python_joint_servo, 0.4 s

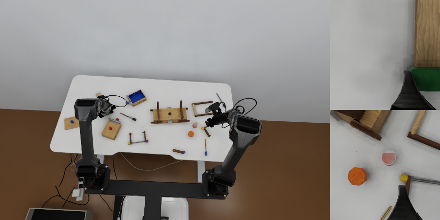R joints -12 110 -49 50 28 -92, 352 -303 144, 29 31 -91, 58 -81 -9, 49. L joints 2 138 -73 43 13 -68, 427 370 15, 23 13 -96, 50 -86 0, 44. Camera -146 -27 1200, 47 0 -89, 5 -100 2
right.servo_j([-0.215, 1.919, -0.857, 0.873, 0.489, -1.608])
right.gripper.move(0.049)
left.servo_j([0.036, 2.414, -1.266, 0.748, 0.233, -1.190])
left.gripper.move(0.044)

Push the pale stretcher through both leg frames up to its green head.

right.servo_j([-0.199, 1.975, -0.907, 0.896, 0.513, -1.541])
right.gripper.move(0.038)
left.servo_j([0.036, 2.370, -1.251, 0.661, 0.257, -1.086])
left.gripper.move(0.000)
